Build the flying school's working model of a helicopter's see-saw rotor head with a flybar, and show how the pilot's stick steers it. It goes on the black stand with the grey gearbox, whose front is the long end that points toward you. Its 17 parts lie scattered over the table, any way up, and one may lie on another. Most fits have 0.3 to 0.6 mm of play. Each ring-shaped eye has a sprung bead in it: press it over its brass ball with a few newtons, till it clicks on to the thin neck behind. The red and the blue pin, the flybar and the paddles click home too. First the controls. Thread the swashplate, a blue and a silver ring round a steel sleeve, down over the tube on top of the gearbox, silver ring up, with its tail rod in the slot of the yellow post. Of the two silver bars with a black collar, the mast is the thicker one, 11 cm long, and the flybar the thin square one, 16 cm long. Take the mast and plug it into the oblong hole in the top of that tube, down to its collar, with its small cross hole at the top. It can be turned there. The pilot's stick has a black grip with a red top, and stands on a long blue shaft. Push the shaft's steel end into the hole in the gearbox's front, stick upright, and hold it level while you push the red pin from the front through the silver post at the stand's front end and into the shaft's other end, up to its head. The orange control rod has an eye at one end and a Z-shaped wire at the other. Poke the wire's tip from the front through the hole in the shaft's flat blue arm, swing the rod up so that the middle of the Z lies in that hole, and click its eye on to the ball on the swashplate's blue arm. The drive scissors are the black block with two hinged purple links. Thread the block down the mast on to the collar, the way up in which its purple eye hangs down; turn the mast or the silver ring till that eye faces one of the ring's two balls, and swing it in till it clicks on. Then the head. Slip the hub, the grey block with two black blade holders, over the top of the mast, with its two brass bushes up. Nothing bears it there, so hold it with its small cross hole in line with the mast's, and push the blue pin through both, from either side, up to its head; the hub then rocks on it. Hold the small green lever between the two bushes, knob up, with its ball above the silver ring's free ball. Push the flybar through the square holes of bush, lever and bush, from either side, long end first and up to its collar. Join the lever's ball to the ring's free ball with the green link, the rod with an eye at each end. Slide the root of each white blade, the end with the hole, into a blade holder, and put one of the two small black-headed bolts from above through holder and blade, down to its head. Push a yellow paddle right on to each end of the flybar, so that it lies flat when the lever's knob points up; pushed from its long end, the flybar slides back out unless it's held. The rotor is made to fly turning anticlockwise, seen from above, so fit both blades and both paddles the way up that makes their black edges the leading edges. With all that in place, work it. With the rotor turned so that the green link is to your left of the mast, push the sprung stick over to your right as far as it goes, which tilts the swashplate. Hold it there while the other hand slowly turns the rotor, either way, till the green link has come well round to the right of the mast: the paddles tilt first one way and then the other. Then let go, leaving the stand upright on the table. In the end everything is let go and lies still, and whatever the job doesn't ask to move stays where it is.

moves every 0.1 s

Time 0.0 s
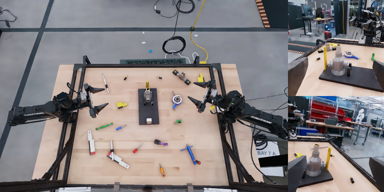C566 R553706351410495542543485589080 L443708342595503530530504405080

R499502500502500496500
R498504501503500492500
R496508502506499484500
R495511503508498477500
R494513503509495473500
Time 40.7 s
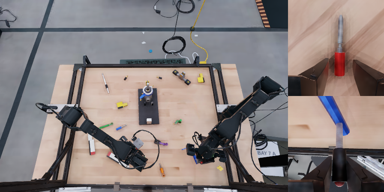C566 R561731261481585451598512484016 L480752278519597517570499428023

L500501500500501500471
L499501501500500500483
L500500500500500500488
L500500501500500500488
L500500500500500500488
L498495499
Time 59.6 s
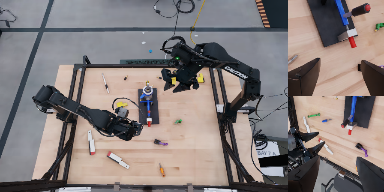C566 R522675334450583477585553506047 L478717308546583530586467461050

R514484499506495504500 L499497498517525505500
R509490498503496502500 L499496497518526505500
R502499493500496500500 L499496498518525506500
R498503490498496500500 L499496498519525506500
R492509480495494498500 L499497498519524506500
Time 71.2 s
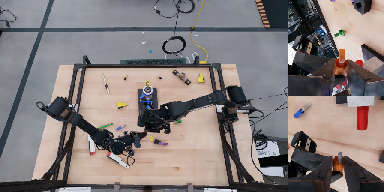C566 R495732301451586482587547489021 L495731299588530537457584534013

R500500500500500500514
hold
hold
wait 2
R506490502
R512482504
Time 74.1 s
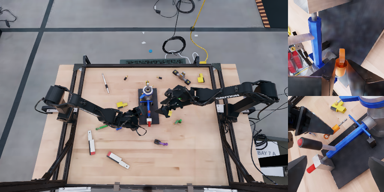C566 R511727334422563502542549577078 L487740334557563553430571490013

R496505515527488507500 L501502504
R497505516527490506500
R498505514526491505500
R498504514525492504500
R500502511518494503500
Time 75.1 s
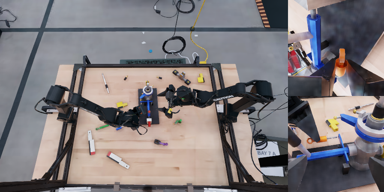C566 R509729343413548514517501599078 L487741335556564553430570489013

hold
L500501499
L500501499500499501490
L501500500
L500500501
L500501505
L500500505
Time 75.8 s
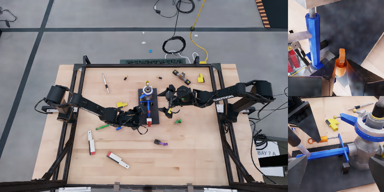C566 R509729343413548514517502599078 L487741335555565553429570488013

L499500504
L500499503
L500500504
L500500504
L499500503
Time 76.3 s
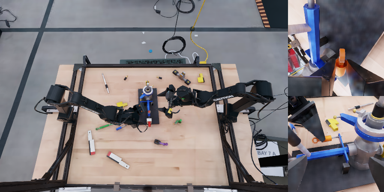C566 R509729343413548514517502599078 L487741338555565553429570488013

L500500502
hold
hold
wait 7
L500499500498499499490
L501499500496497497490
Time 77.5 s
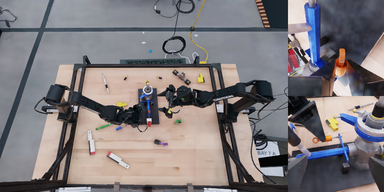C566 R509729343413548514517502599078 L487741338555565553430570487013

L502498500493495494490
L502497500491493492490
L502497500489491491490
L502497501489491490490
L503496501488491490490
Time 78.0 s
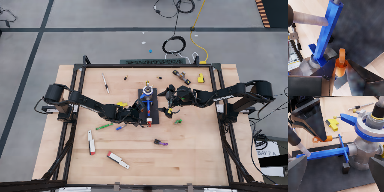C566 R509729343413548514517502599078 L488740338557565549444575466013

L503496501488491490490
L502495501487492490490
L501495502487493490490
L500496503487493490490
L500496502487494490490
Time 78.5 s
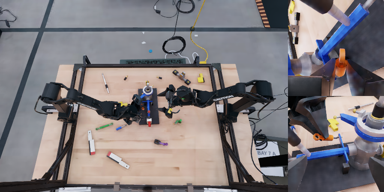C566 R509729343413548514517502599078 L489737339563565543463574443013

L500496503487494490490
L500495503486494490490
L500496503486494490490
L499497504486495490490
L499496504486496490490
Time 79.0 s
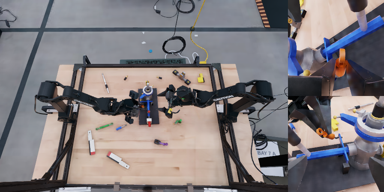C566 R509729343413548514517502599078 L489735340570562534481563424013

L499495503486496490490
L498497504486496490490
L498497504486497490490
L498497503485498490490
L497497504485498490490
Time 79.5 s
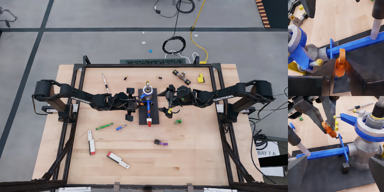C566 R509729343413548514517502599078 L489733341578557525494547412013

L497497504486498490490
L497498503488499491490
L498499503492500495490
L499500502495500497490
L499499501495500497490
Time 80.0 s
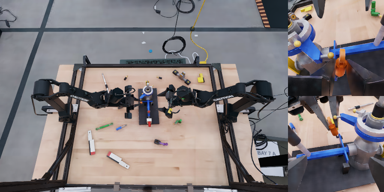C566 R509729343413548514517502599078 L488732343585550517501530405013

L499499501497500498490
hold
hold
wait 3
L500501500499500500490
L500500501498500500490
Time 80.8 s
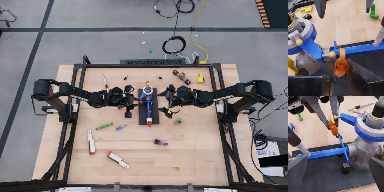C566 R509729343413548514517502599078 L488732343585550515501527404013

L500499501496501499490
L500499502493500499490
L500499502491500500490
L500498504489500500490
L500498504488501499490
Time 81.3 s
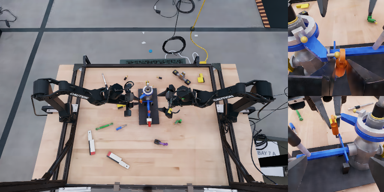C566 R509729343413548514517502599078 L488732344586551509501516401013

L500499505489500499490
L500499506490499500490
L500499506492499500490
L500499507495499500490
L500500507
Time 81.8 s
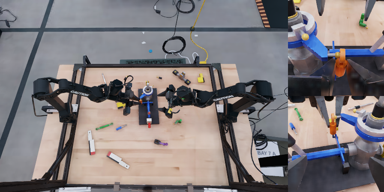C566 R509729343413548514517502599078 L488731343586551497497499400013

L501500507
L500499507
L501499506
L501499506
L500500506
L500499507500497499490
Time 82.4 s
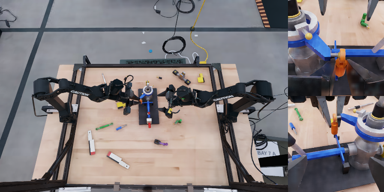C566 R509729343413548514517502599078 L488731344586551498498499400013

L500499506
L500499505
L500500504
L501499504
L500500504
L500499503
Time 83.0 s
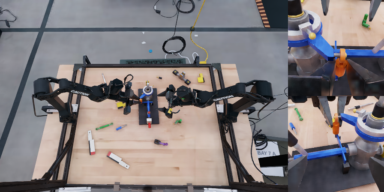C566 R509729343413548514517502599078 L488731345586551499499498400013

L500500502
L500500502
hold
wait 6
L501500500500500500517
L501500500500500500517
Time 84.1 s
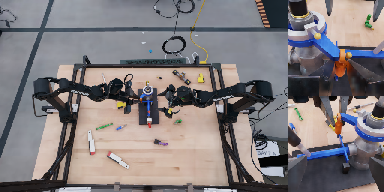C566 R509729343413548514517502599078 L488731346586551501501499400021

L500500501500500500514
hold
hold
hold
hold
R501499496498499498485 L496498500
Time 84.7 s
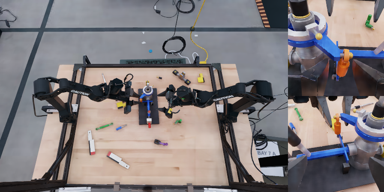C566 R510729343414548514517502599076 L488731346586551501501499400029

R501498491496499496485 L492496500
R503498483494499491477 L486492500
R505498478493498488485 L481490499
R506498477492498487491 L483488499501502499505
R504497479493498488500 L487488498503504498505
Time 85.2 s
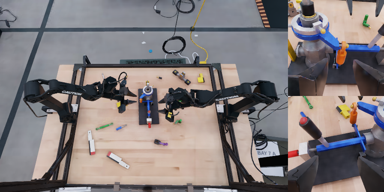C566 R512728334423563506516510598050 L481727346587550500500500400032

R498501478494499488500 L493485496507508495507
R493505476494499487500 L497483495511512493505
R489510470493499483500 L499479493515516490507
R488513464493499479500 L499475492517518488500
R491515456494500474500 L498473491518518487506
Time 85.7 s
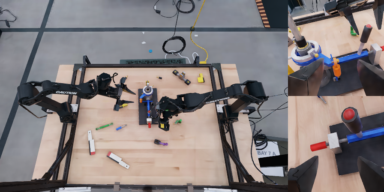C566 R508732318445584497518516597050 L479717343592538488478523405041

R494516452495501472500 L497473492519518486500
R500515451497502472500 L495474491520517486506
R506516452500503472500 L493474490521516485500
R511513457502502475500 L492476491520514486500
R513511463503502478500 L492479492518513487500
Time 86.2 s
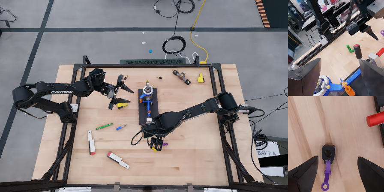C566 R509739297485599497527507596050 L477706340594523474465557426048

R510507477503502486500 L494486494512509491500
R507504486502501492500 L496490496508506493500
R503502495501500496500 L498495498504503497500
L500498500
hold
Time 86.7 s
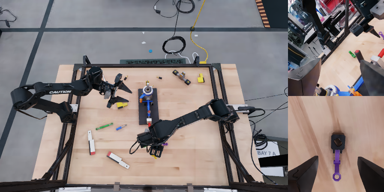C566 R513740291500600500529500596050 L475701338593518467464569437048

hold
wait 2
R500505500500500500493
R499509500500501501493
R499518500500501500492
R499523500
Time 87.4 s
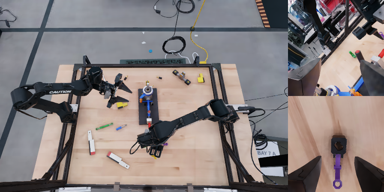C566 R512745291499600500529500596041 L475701338593518467464569438048

R499524500499501500500
R499521500
R499516500
R500512500
R500508500
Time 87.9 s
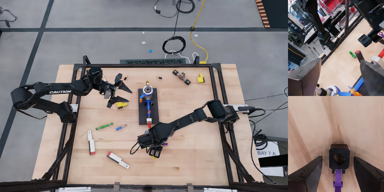C566 R512753291499600500530501595040 L475701338593518467464569437048

R500505500
R500502500500500500460
R501501501500500500460
R500501500500500500474
R501501500500500499477
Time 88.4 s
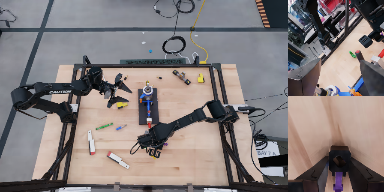C566 R512754291499600500530501595024 L475701338593518467464569437048

R500500500500500500477
R500500500500500500477
R501495500
R500489500
R500480501
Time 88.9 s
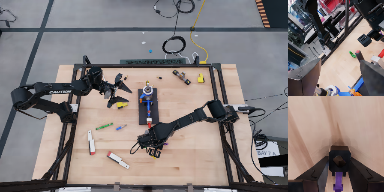C566 R512752291500600500530500595024 L475701338593518467464569437048

R500473500
R500476500
R500482500
R500492501
R499496500
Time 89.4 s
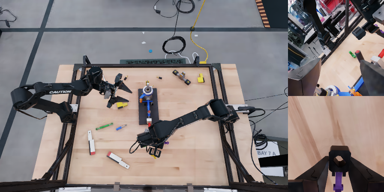C566 R512744291500600500530500595024 L475701338593518467464569437048

hold
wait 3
R499496506504500502490 L508500497
R496491512507499504490 L516501496
R493481523514497507490 L527502491
R490474532519496510490 L533503488
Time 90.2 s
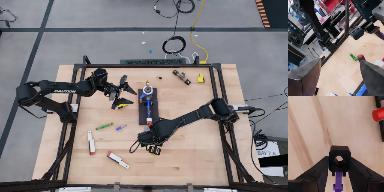C566 R510739297493599512528490596024 L483702335592518467464569438048

R489466538523496512490 L526503489
R490463539524496512490 L516503493
R492464537524497511490 L507501496
R493466537524498510490 L503500499
R495469537526499510490
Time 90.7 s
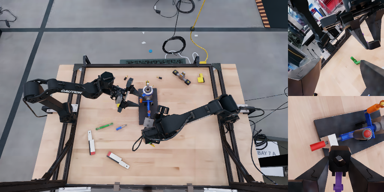C566 R505721316473583549526457586024 L489703333593518467464569438048

R496469537527499510490
R498471533526500509490
R500472528523501508490
R501481519516501506490
R501488512510500504490
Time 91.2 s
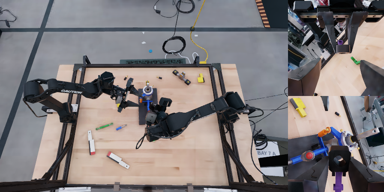C566 R504709329462555575533433566024 L489703333593518467464569438048

R501495505504500501490
R501497501
hold
hold
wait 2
L504501498500500499495
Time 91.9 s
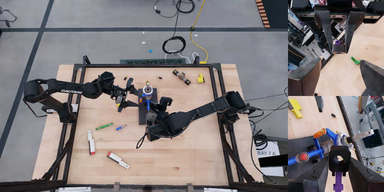C566 R504708330462553576533431565024 L489703333593518467464570438047

L508501497500500499495
L515503494500500499493
L518503494
L516502494
L512502496
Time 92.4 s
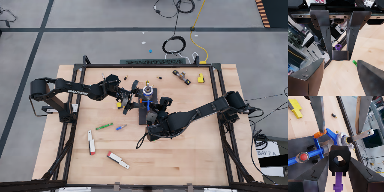C566 R504708330462553576533431565024 L496704330593517467465570438040

L511502496
L510501497
L508502497
L504501498
L503501499
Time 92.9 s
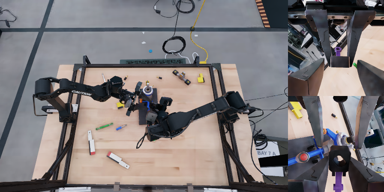C566 R504708330462553576533431565024 L500705328593517467465570438040

L504501499
L505501498
L505501498
L504501499
L503501500
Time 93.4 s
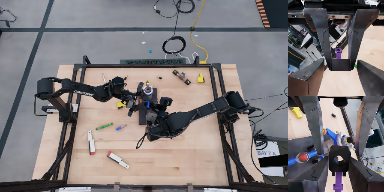C566 R504708330462553576533431565024 L502705328593517467465570438040

L502500499500499500460
L501501500500499500460
L500501501500500500473
L500501500500500500477
L500500501500499500477
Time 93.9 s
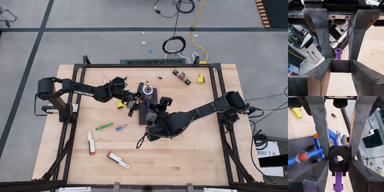C566 R504708330462553576533431565024 L502705328593517467465570438024

L500501500500500500477
hold
hold
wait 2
R500500500500500500517
R500501501500500500517
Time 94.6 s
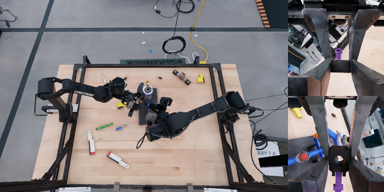C566 R504708330462553576533431565031 L502705328593517467465570438024

R500500500500500500514
hold
hold
hold
hold
R504494492
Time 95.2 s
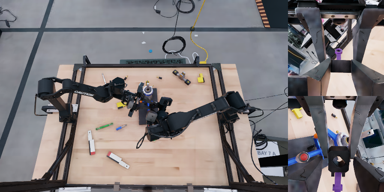C566 R504707330462553576533431565039 L502706328593517467465570438024

R508489483
R511486478
R512486480
R506491488
R502497496
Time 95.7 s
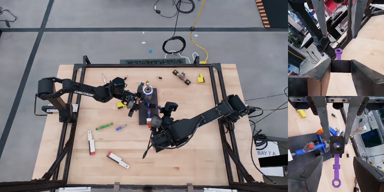C566 R508702322462553576534432565039 L502706328593517467465570438024

hold
hold
hold
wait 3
R500500500500500500539 L502500503504498500490
R500500501500500500539 L504499505508497500490
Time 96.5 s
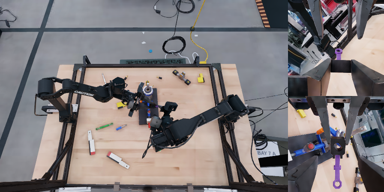C566 R508702322462553576534431564051 L503706328593517468465570438024

R500500501500500500527 L507499509516495501490
R500500501500500500508 L509498512523493501490
L509498514527492503490
L507497515529492504490
L504496515530494505490
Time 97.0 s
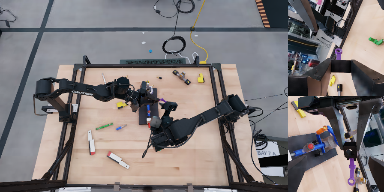C566 R508702322462553576534431564078 L507705335594531490467590470024

L502496514530495506490
L500495514529496508490
L498495513529496509490
L496493513529497509490
L494493513529498510490
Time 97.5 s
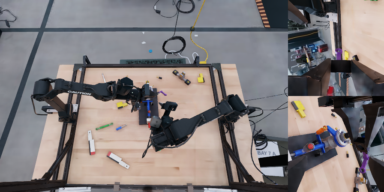C566 R508702322462553576534431564078 L506702341589543514455588515024

L492492513528499512490
L490491513528500513490
L489490512527500513490
L488491511526501514490
L490496513526502514490
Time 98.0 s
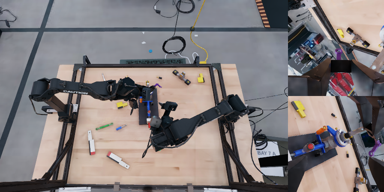C566 R508702322462553576534431564078 L501697347579550534439563549024

L491500514526503514490
L493505516526505514490
L494508517526505515490
L494509517524505515490
L494508516523505515490
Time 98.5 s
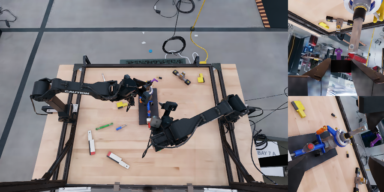C566 R508702322462553576534431564078 L498699355570550551435514575024

L496506511516503511490
L497505507511502508490
L498502502504501503490
hold
hold
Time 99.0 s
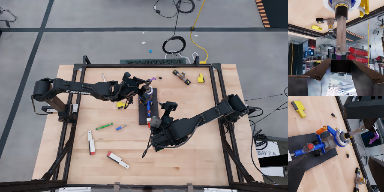C566 R508702322462553576534431564078 L497701358567549556437498577024

hold
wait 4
L501499501501500501490
L500499502
L501500502
L500504501
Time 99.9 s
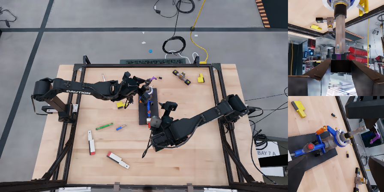C566 R508702322462553576534431564078 L497700358567549556436498577024

L500507500
L500508500
L500507500
L500505499
L500506500
